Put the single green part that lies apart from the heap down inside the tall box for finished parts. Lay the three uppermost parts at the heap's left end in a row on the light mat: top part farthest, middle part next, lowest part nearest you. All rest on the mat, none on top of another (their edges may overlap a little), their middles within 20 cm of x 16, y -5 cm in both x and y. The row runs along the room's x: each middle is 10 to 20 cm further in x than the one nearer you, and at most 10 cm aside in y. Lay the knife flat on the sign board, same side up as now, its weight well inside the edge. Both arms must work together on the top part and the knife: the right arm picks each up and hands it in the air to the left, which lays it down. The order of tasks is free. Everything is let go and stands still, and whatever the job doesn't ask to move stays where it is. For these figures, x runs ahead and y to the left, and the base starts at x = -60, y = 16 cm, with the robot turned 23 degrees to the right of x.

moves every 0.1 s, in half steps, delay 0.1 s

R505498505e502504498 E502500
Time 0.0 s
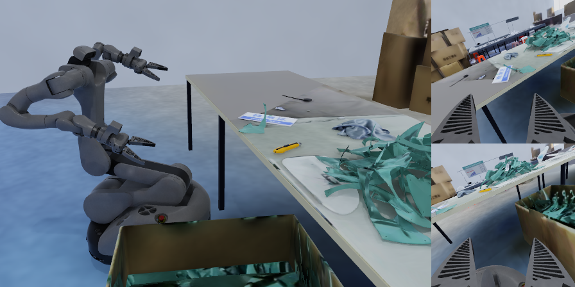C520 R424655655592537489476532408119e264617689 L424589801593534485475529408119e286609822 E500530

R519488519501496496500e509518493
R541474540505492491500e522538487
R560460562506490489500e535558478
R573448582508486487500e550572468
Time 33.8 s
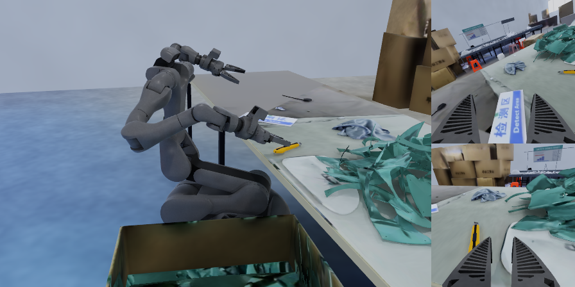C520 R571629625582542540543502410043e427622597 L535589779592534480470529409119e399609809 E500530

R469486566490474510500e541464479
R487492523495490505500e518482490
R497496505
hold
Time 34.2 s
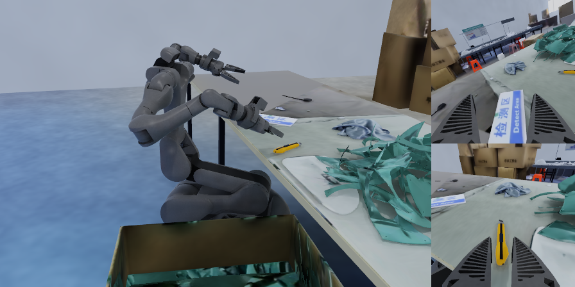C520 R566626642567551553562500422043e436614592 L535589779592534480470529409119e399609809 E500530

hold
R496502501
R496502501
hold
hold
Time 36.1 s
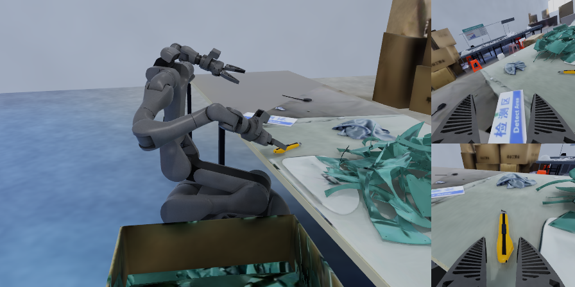C520 R569641647565552555564502423067e436619595 L535589779592534480470529409119e399609809 E500530

R514508499
R512508499
R512506498
R512506498
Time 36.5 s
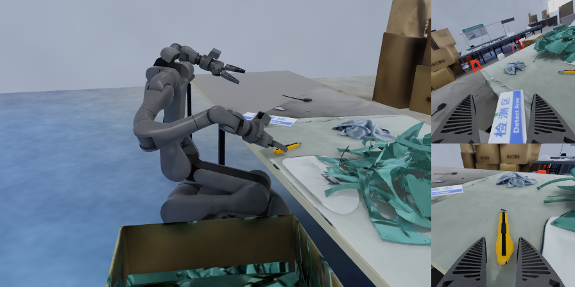C520 R570644648565552555564501423067e436620595 L535589779592534480470529409119e399609809 E500530

R512506498
R512504498
R509502496
R507498494
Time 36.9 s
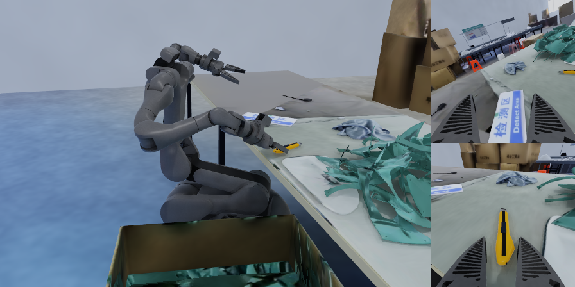C520 R571646649565552555564501423067e437621595 L535589779592534480470529409119e399609809 E500530

R507498494
R507498494
R507498494
R503500497
hold
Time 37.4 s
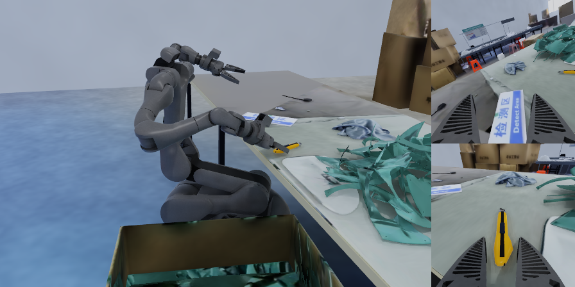C520 R572645648566552554563501423067e437621595 L535589779592534480470529409119e399609809 E500530

hold
hold
R500500500500498500460
R500500500500498500460
R500498500500500500460
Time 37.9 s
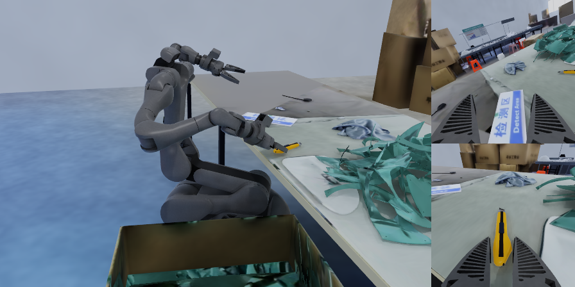C520 R572646648566552555563501423043e437621595 L535589779592534480470529409119e399609809 E500530

R498498500500500500463
R498498502500500500463
R498500500500500500463
hold
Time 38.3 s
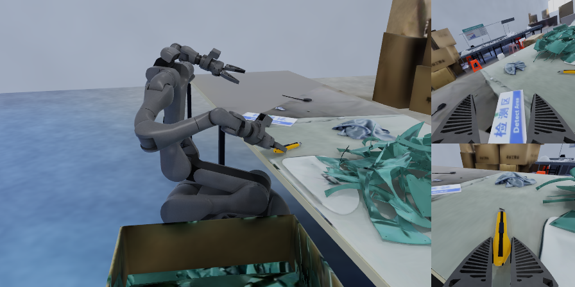C520 R572645648566552554563500423038e437621595 L535589779592534480470529409119e399609809 E500530

hold
R500466500
R500434502
R502400500
R503386497
R505424495
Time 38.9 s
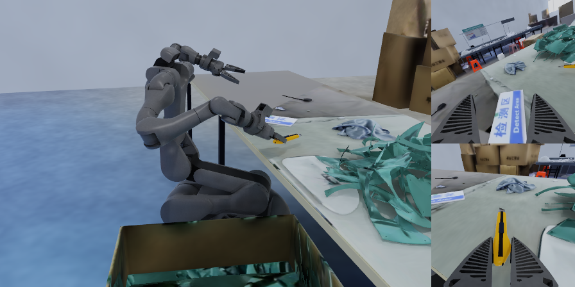C520 R571635648565552555564502423038e441617593 L535589779592534480470529409119e399609809 E500530

R505468495e514496499
R502494498e505506503
R502496500
R502496498
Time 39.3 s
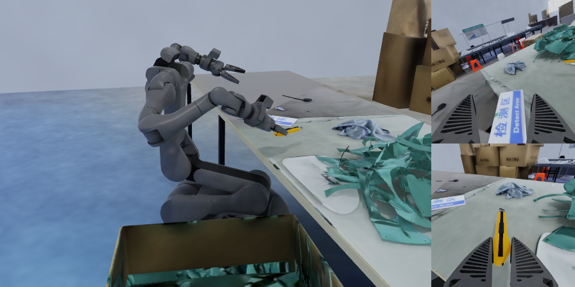C520 R572626648566552555563501423038e445614592 L535589779592534480470529409119e399609809 E500530

R502496498
R502496498
hold
hold
hold
